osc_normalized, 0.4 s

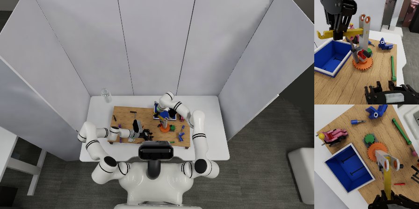R 446 -13 257, 14 18 -97, -83 56 -1, 13. L 317 30 160, 17 -74 -65, -96 -28 7, 24. Camera -162 13 1510, 48 -2 -87, -1 -100 2

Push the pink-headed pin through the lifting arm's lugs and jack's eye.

[-0.001, 0.002, 0.000, 0.000, 0.000, 0.000, 1.00, -0.083, 0.078, -0.093, -0.087, -0.063, -0.241, 0.16]
